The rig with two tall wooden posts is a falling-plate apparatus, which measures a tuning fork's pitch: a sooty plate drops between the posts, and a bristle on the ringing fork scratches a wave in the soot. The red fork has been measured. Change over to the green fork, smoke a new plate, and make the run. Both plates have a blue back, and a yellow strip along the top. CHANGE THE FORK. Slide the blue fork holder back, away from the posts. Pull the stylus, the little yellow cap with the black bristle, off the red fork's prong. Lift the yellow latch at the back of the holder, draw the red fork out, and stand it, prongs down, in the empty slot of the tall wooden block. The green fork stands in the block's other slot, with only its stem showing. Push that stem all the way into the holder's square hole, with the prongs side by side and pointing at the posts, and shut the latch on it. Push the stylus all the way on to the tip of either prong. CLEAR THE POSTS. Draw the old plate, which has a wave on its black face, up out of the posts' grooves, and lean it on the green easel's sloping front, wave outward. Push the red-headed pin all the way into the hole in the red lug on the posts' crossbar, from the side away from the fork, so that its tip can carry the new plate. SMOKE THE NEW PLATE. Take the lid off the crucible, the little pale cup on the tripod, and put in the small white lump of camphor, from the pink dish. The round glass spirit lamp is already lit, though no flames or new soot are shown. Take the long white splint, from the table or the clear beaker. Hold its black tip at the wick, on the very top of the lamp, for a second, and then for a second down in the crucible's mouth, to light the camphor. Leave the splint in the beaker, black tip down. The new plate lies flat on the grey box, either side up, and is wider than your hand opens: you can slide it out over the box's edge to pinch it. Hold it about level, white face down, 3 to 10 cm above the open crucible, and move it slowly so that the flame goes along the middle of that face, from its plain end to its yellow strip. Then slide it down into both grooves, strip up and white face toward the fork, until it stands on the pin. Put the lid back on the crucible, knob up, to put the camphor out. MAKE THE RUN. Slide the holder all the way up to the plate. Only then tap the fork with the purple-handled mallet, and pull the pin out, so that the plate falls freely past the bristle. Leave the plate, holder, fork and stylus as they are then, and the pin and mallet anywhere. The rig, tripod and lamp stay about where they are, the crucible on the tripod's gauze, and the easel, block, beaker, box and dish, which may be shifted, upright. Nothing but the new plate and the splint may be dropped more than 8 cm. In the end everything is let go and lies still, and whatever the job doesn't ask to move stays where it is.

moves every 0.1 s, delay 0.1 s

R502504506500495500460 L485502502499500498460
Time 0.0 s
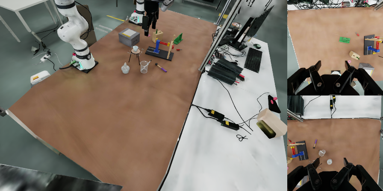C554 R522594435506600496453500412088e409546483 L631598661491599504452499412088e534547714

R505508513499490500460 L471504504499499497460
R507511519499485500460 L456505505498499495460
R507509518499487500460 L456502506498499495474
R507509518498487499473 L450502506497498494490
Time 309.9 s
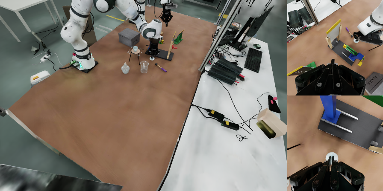C554 R541697521499600499600501504007e446568492 L574653584514590460406500466000e522546707

R489433499502506500493
R482437499503507500493
R469436497503507500493
R459432496503508500493
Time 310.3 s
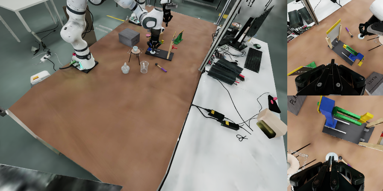C554 R539681521499600499600501498007e436559493 L574653584514590460406500466000e522546707

R450441495502507500493
R446452494501507500493
R446463494501506499493
R445474495502506499493
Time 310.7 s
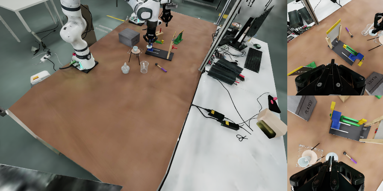C554 R525667520499600500600501490007e420550494 L574653584514590460406500466000e522546707

R445481494502506499493
R449485494502505499493
R462487496502504498493
R469489497502503497493
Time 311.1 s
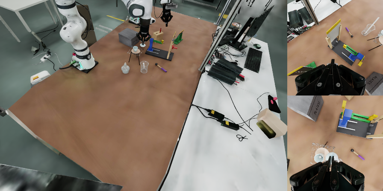C554 R511665518497600499599503486007e409546496 L574653584514590460406500466000e522546707

R475491498502503497493
R478493499502503497493
R481493500502502497493
R485492501502502496493
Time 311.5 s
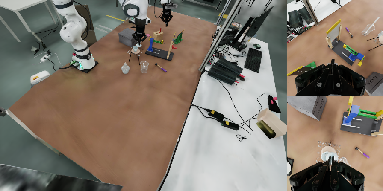C554 R504666517496600499599504484007e402544497 L574653584514590460406500466000e522546707

R487491501502502496493
R489490501502502496493
R490490501502502496493
R491490502502502497493
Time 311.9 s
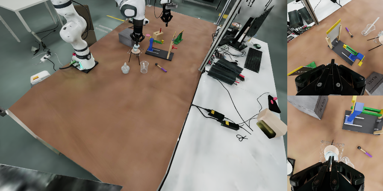C554 R501667516497600499598503483007e399544498 L574653584514590460406500466000e522546707

R491490502502502497493
R494490503503501497493
R497489503503501496493
R500489504502500496493
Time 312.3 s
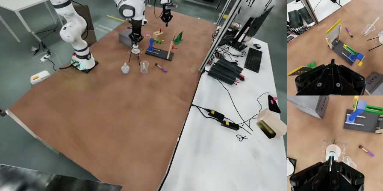C554 R499667516496600499598503481007e397543498 L574653584514590460406500466000e522546707

R501489503502500496493
R501489504502500497493
R501489503502500497493
R500490502502500497493
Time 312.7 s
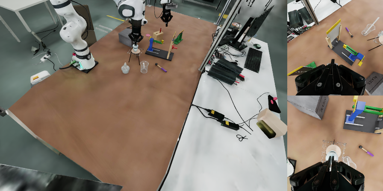C554 R499666517498600500598502481007e396543498 L574653584514590460406500466000e522546707

R500493500
R499496499
hold
hold
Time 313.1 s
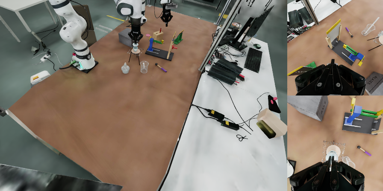C554 R499664517500600501598500481007e393543499 L574653584514590460406500466000e522546707

R502502500
R502502501
R502502501
R502502502
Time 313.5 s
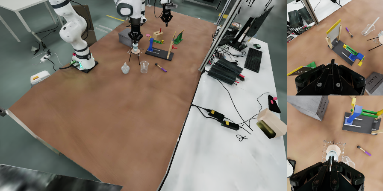C554 R499664517500600501598500481007e393543499 L574653584514590460406500466000e522546707

R502502502
R502502502
R502502501
R502502501
R502506502 L490505494502493504540
R502511502 L480509488505487508540
R502514502 L470512481507482511540
R501516501 L464514473507480513538
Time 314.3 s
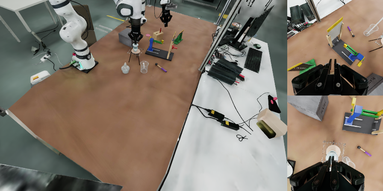C554 R499666517500600502598500481007e395543499 L569655583515593467412498453032e523546705

R500514500 L464517469506480514526
R500510499 L466521469507479514514
R500507499 L468523470508479514500
R500505499 L468524470508479513500
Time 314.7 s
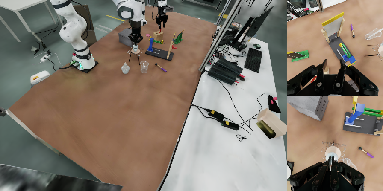C554 R499669518500600503598501481007e397543498 L559658577511597477426493433052e528549699

R500504498 L468524469509479512500
R499504498 L467524469509478511500
R499505498 L468523470509479509500
R499505497 L471522472509481508500
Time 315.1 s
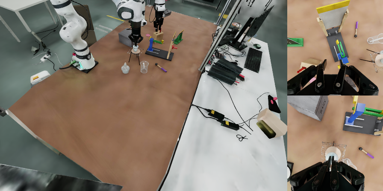C554 R499670518500600503598501481007e398543498 L549662571506599488445493417052e533555691

R499505497 L475520476508485506500
R499504497 L480518478506488505500
R500504497 L484516481505490504500
R500503497 L487515484505492503500
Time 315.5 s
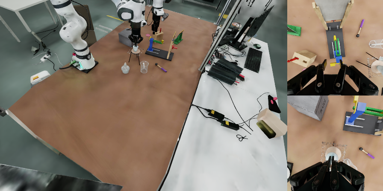C554 R499670518500600503598501481007e398543498 L544665567502600494458496410052e535559684

R500503497 L488513486504494503500
R500503497 L488512487504495502500
R500503497 L488512488504495502500
R499503497 L488512488504495502500
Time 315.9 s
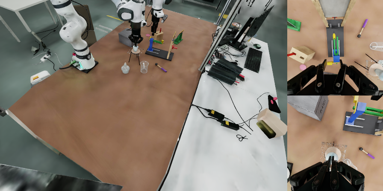C554 R499671518500600503598501481007e398543498 L542666565501600497463498407052e536561681

R499504497 L490512489503497502500
R499505498 L492511491
R499505498 L494511492
R499505498 L494510494
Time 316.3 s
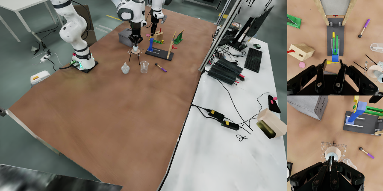C554 R499671518500600502598500482007e398543498 L541666564500600499467499406052e536563679

R499505498 L494509494
R499505498 L494509494
R499504498 L494508494
R499504498 L496506496
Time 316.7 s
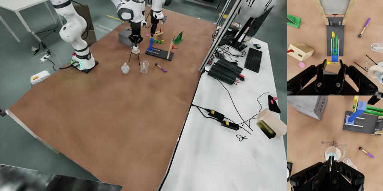C554 R499671518500600502598500481007e398543498 L539668563499600500466500406052e536564678

R499504499 L498503497
R499504499
R499504499 L502498501
R499504499 L502497501
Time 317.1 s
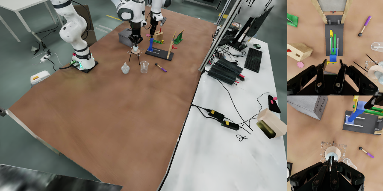C554 R499671518500600502598500481007e398543498 L539669562499600500466500406052e537565677

R499504499 L501498502
R499504499 L500499502
R499504499 L500499502
R499504499 L500499503
R499504499 L500499503
R499504499 L500499502
R499504499 L500499503
R498504498 L500499503
R498504498 L500499502
R497504497 L500499503
R497504497 L500499503
R497504497 L500499503
R496505497 L500499503
R496505497 L500499502
R496506497
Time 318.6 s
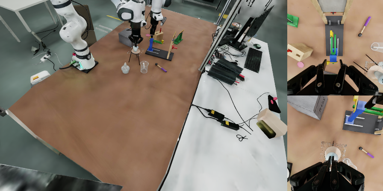C554 R499671518500600502598500481007e398543498 L539669562499600500466500406052e536565677

R496506497
R496506497
R496506497
R496506497
R496506497
R496506497
R496506497
R496506497
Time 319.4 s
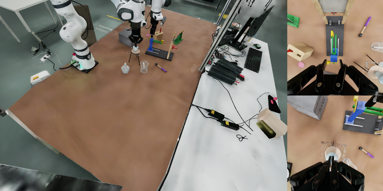C554 R499671517500600502598500481007e398543498 L539668563499600500466500406052e536565677

R496506497
R496506497
R496506497
R496506497
R496506497
R497504498
R498502498
R498500499
R499498499
R499497499
R499497499
R499497499
R499497499
R499497499
R499497499
R499497499
R499497499
R499497499
R499497499
R499497500
R499497500
R499497501
R500497501
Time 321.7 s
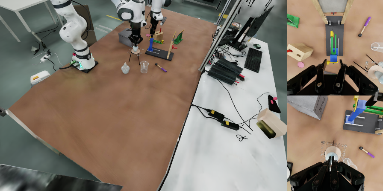C554 R499671517499600501598501481007e398543498 L539668563499600500466500406052e536565677

R501497501
R501497501
R501497501
R501498501
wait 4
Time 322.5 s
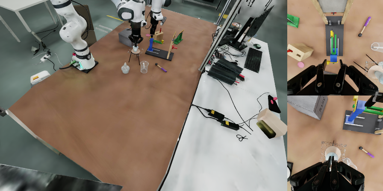C554 R499670517500600501598501481007e398543498 L539669563499600500466500406052e536565677

R498499500
R498499500
R497499500
R496499500
R496500500
R496500500
R496501500
R496502500
R496503500
R496503500
R497503500
R498503500
R499503500
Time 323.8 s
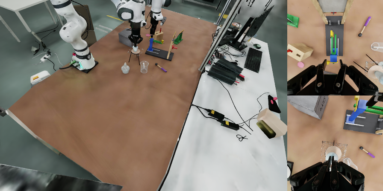C554 R499671517499600501598501481007e398543498 L539669563499600500466500406052e536565677

R499504500
R499504500
R499505500
R499505501
R499506501
R499506501
R499506501
R499506501
R499506501
R499506501
R498506501
R498505501
R498505501
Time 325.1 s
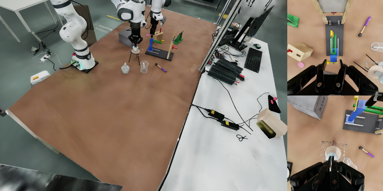C554 R499671517500600501598500481007e398543498 L539669563499600500466500406052e537565677

R498505501
R498505501
R498505501
R498505501
R498505501
R499502501 L501512500
R500500501 L502524500499500499500
R500500501500500501523 L502531501
R500500501500500501523 L503534502
R500500501500500501523 L504527503
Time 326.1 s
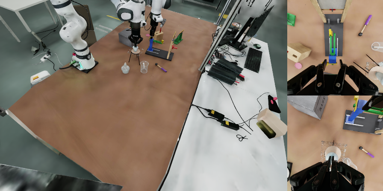C554 R499671517500600501598500481017e398543498 L538675562497600499466498406052e538567676

R501499500500500501513 L505519503500500497500
R504483500 L506510502500500496500
R504468500 L506504503500500495500
R517463495500495500536 L506502503500500495500
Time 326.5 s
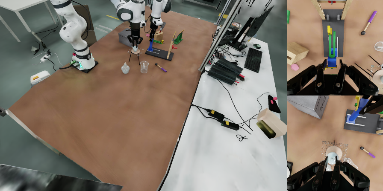C554 R498671517499600501598501481030e397543498 L538679562495600499466497406052e539568675

R529462491500490499536 L506502503500500495500
R539476486500487500536 L506502503500500495500
R545491483500485501524 L506502503500500495500
R549505480499484502511 L504501503501500496500
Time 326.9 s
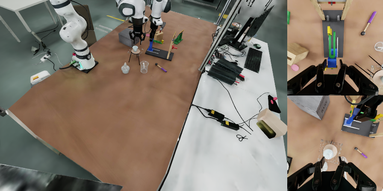C554 R507661514502600501600498495066e399544497 L539679562497600499465498406052e539568674

R541511484499488502500 L502500503501499497500
R543517484500488503500 L500499502
R546519483500487502500 L500498502
R551519481499485501500 L501497502
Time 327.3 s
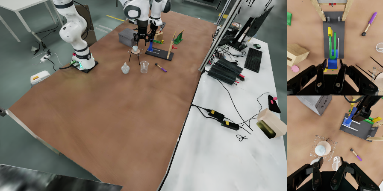C554 R516666510500600502600500508066e409546494 L539680562499600499466499406052e538568674

R544514484499488500500 L502497502
R546516484499488500500 L502497502
R548518483499487500500 L501498502
R552520481499486500500 L500499503
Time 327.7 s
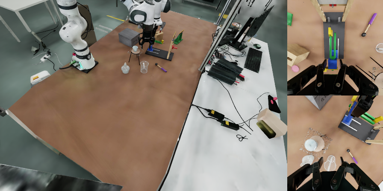C554 R526670506499600501598501522066e420550492 L540679562500600499466499406052e538568674

R544517484500489500500 L499500503
R546519483500489500500 L499500503
R547521481500488499500
R551522480499486499500
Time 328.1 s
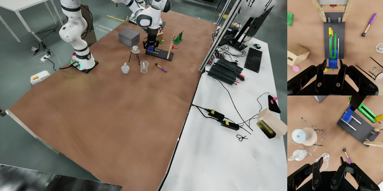C554 R534675503499600501595501532066e429554489 L540680563500600499466499406052e538568674

R543518483499489499500
R544521483499489500500
R545523482500488500500
R548525479500487500500
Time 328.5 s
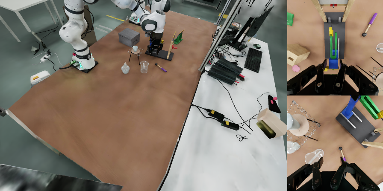C554 R544681500500600501590500544066e438561486 L540679563500600500466500406052e538568675

R540520481500490500500
R540522480499490501500
R541524480499489501500
R543525480499488501500
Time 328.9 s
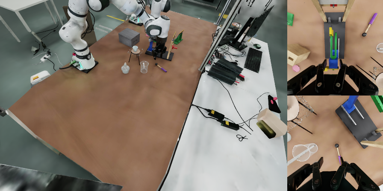C554 R555688496500600501583500556066e447570484 L540679563500600500466500406052e538568675

R537522482499491501500
R534522482499492501500
R530520483499493501500
R526518484499494500500
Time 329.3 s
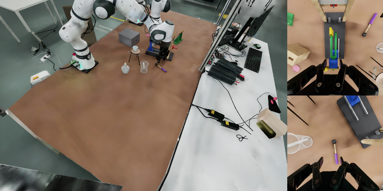C554 R562695493500600501578500563066e453577482 L540679563500600500466500406052e538568675

R524515485499495500500
R520513486499496500500
R518510487499497501500
R516509488
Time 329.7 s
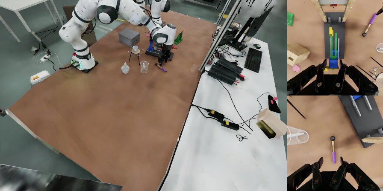C554 R566698492500600501575499566066e456582482 L540679563500600500466500406052e538568675

R515508488499498501500
R515508488
R514509489499497500500
R512507490
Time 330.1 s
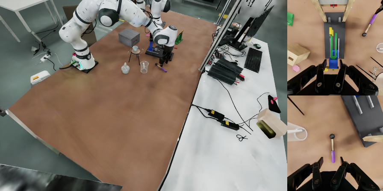C554 R568700491500600501573499568066e458585481 L540679563500600500466500406052e538568675

R510505491
R509503491
R508502491
R507501493
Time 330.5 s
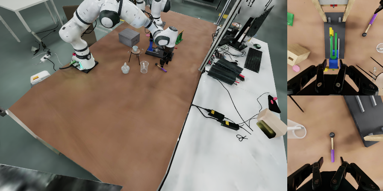C554 R570701489500600500572500569066e459587481 L540679563500600500466500406052e538568675

R505501496
R503501498
hold
hold
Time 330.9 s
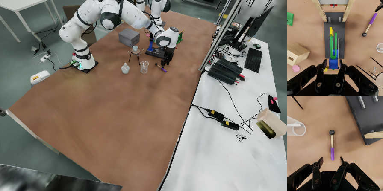C554 R571702489500600500572500569066e459589480 L540679563500600500466499406052e538568675

R498499500
R498498500
R498499501
R498499501
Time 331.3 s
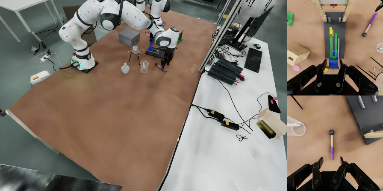C554 R571701489500600501572500569066e460589480 L540679563500600500466499406052e538568675

R498499501
R498499500
R498499500
R498499500
R497513501 L500500500500500500460
R496527502 L500500500500500500460
R497534502 L500500500500500500460
R500538501 L500500500500500500464
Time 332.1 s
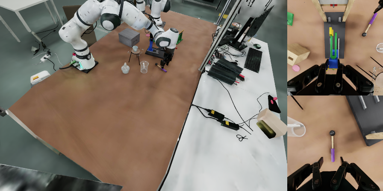C554 R569707489498600501572501570066e460591480 L540679563500600499466499406033e538568675

R504531500 L500501500500500500467
R506522499 L500501500500500500467
R507512498 L500501500500500500467
R508505498
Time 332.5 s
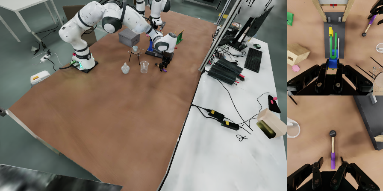C554 R568713490497600501572501570066e461594479 L540679563500600499466499406033e538568675

R508502498 L504501498
R508502498 L508501497
R508502498 L515501494
R507502499 L522501492
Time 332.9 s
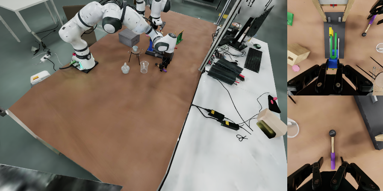C554 R569713489499600501572500569066e462594479 L540679563500600499466499406033e538568674

R505503500 L529501489
R503503501 L535501487
R502502501 L537501486
L535501486
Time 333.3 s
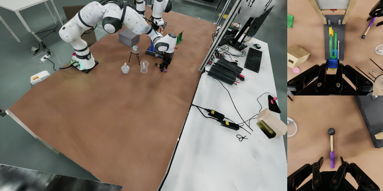C554 R570714489500600500572500569066e462595480 L545679561499600499466499406033e539569674

L529501488
L525501490
L523501491
L522501491
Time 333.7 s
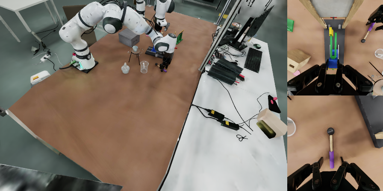C554 R570714489500600500573500569066e462595480 L550679559499600499466499406033e541572673

L522501491
L521501492
L521501492
L520501492
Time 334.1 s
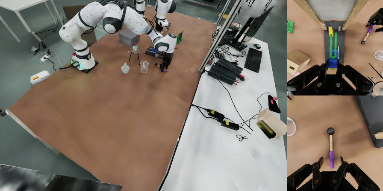C554 R570714489500600500573500569066e462595480 L553679558499600499466499406033e542573672

L518501493
L516501494
L515501494
L514501495
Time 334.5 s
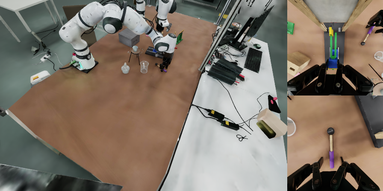C554 R570714489500600500573500569066e462595480 L554679558499600499466499406033e543574671

L512501495
L509501497
L505501498
L504500499
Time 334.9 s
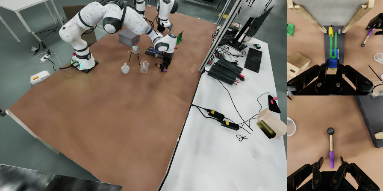C554 R570714489500600500573500569066e462595480 L556679557498600499467499406033e543575671

L504500499
L504500499
L504500499
L503500499
L503500499
L503500499
L503500499
L503500499
L503500499
R499500501500499501460 L502500500499501499517
R499500501500499501460 L500499501499501499517
R500500501500499500460 L500499501499501499517
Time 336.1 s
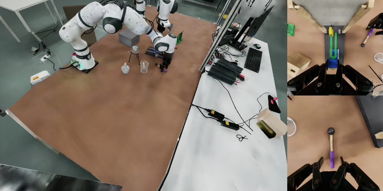C554 R570714489499600500573500569050e462595480 L557679557499600500466499406038e543575670

R501499501500499500460 L498499501499500499512
R501499500500499500465 L489486501
R501500500500499500474 L484472502
R501500500500499500484 L489463510495502504492
